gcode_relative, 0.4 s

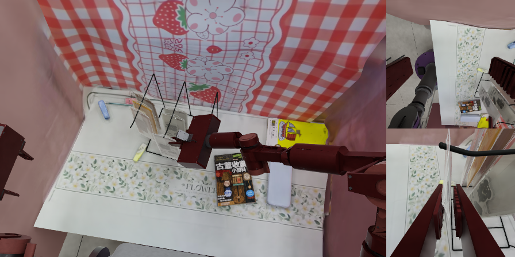R 436 72 241, 15 73 -67, 98 -17 3, 9. L 227 441 385, 1 1 -100, 100 -1 1, 92. Camera 85 -44 1146, 41 6 -91, 14 -99 0

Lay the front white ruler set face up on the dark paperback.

T1 G91 G1 X-18.4 Y4.6 Z7.1 A0.4 B0.5 C1.7 S0.0
